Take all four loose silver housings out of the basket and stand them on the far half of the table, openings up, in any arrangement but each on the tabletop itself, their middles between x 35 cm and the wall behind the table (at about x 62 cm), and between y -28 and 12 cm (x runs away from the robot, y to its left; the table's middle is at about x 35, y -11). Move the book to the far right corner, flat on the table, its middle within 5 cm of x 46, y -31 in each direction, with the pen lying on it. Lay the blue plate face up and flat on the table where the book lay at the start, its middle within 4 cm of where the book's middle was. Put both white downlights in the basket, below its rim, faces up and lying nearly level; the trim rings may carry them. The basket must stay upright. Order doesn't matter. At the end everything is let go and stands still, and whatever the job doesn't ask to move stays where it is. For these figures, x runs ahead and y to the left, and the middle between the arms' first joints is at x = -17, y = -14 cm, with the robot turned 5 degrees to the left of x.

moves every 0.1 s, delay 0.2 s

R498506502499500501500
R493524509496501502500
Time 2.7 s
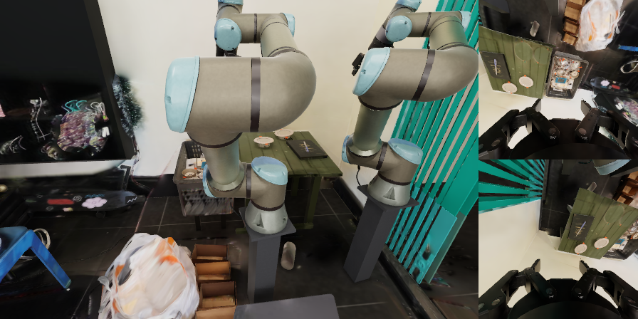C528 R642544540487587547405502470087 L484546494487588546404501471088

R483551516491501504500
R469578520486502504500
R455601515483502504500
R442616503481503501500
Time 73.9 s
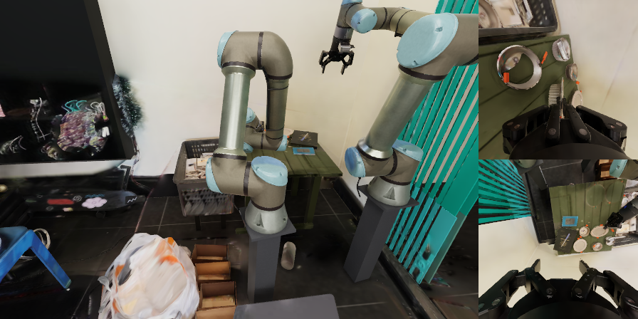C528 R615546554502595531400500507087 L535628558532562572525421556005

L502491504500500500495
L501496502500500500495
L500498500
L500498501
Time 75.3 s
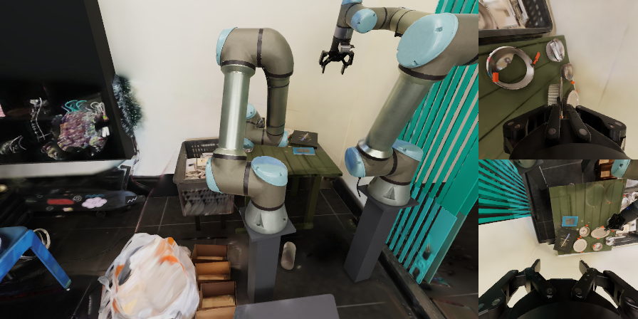C528 R615546554502595531400500507087 L534625560532562572526421556005

L433468501
L421459496499502501495
L417453489
L423452483500501499495
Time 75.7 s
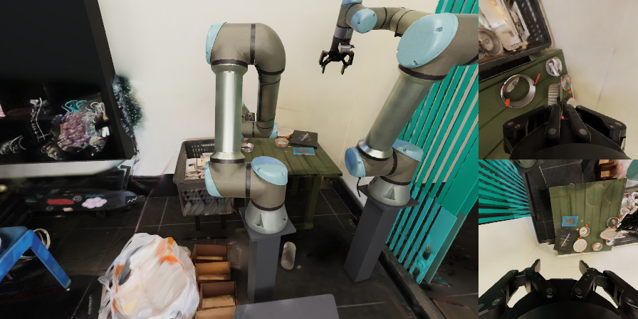C528 R615546554502595531400500507087 L514615560533563571527422557005

L438459481502500498495
L460472486
L482488493
L496497498
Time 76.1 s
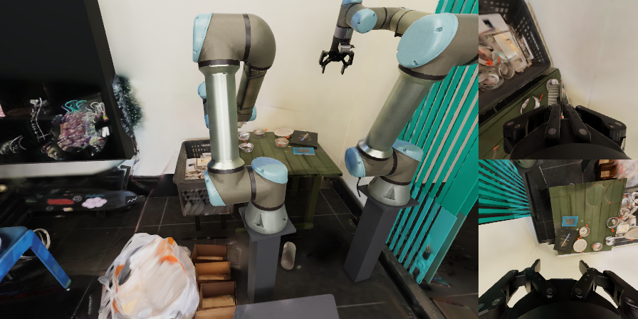C528 R615546554502595531400500507087 L489600554534561571526421556005

hold
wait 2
L497506504
L489519513500501500495
L476539525499502501495
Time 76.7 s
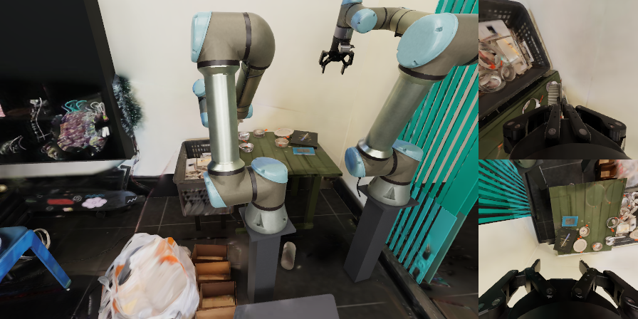C528 R615546554502595531400500507087 L488599554534562571526421556005

L465560533499503501495
L457578534
L454591530500503500495
L455596521
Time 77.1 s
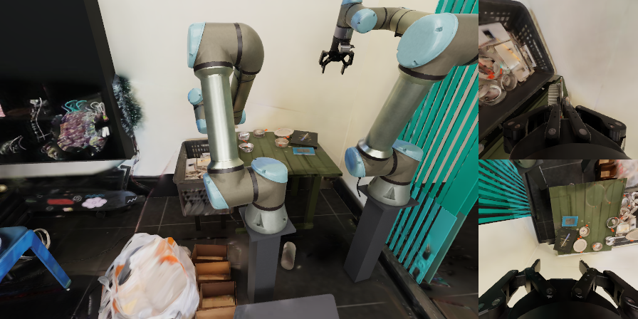C528 R615546554502595531400500507087 L477618564536562570529422555005

L461592513500503499495
L470577505
L481551501
L492524499
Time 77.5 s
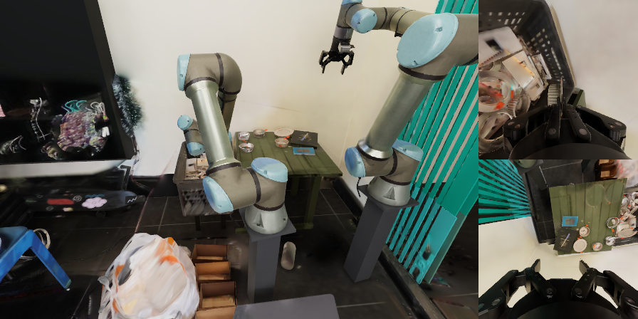C528 R615546554502595531400500507087 L462651570538562569530421554005

L498507499
hold
hold
hold
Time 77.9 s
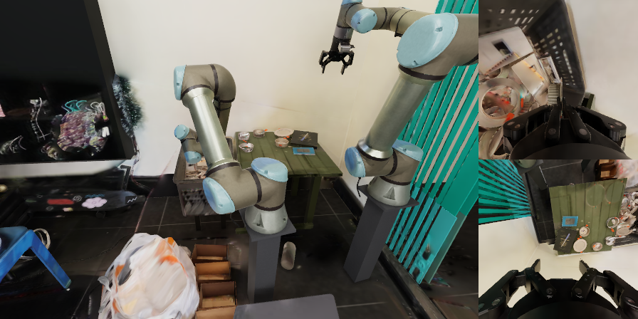C528 R615546554502595531400500507087 L460656570538562569530421554005

L499506498
L498510496
L497509495
L497506495
L499503497500501500529
L500502498500501500529
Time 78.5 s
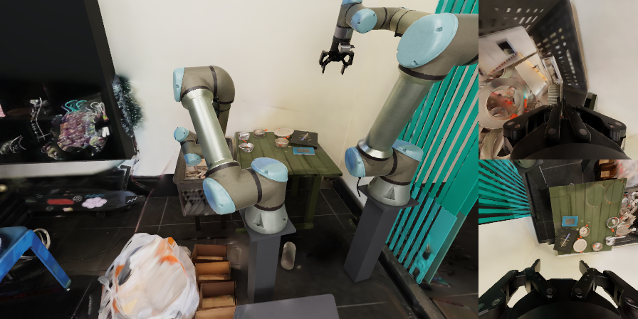C528 R615546554502595531400500507087 L459659569538562569530421554005

L500501500500500500529
L500501500500500500517
L500501500500500500505
hold
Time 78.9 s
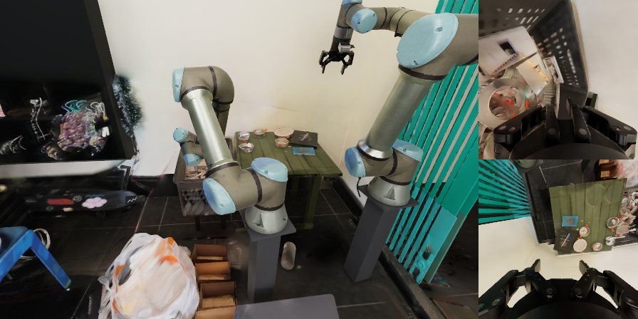C528 R615546554502595531400500507087 L459659568538562569530421554034

hold
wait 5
L497504497499500501500
L494509494498500501500
L492512491496500502500
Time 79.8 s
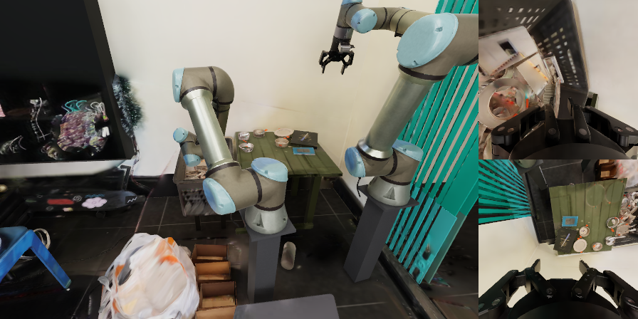C528 R615546554502595531400500507087 L459660568539562568530421554034

L492513491496500502500
L495508494497500502500
L496507495
L497509495
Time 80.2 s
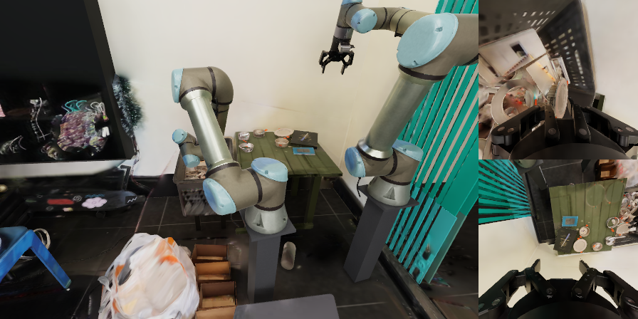C528 R615546554502595531400500507087 L456664565537566566532425557034

L496511494499500501500
L497510495
L497508496498500501500
L498508496
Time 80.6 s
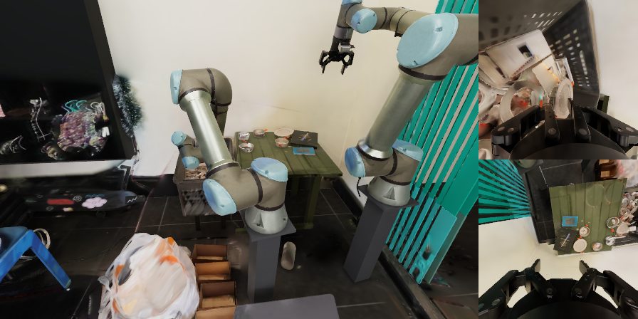C528 R615546554502595531400500507087 L455667564536567565533426558034

L498506497
L496500494
L495493492
L494488489
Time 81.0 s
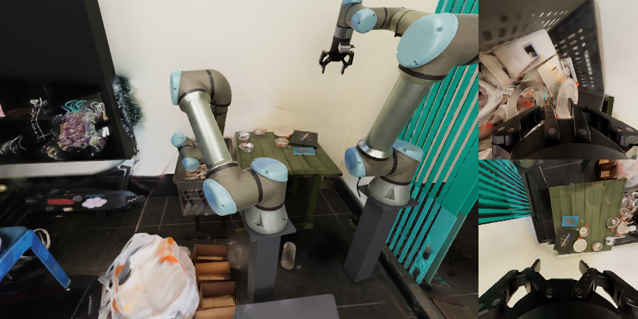C528 R615546554502595531400500507087 L454670562536568564533427559034

L494486490
L495490493
L498494497
L500498500
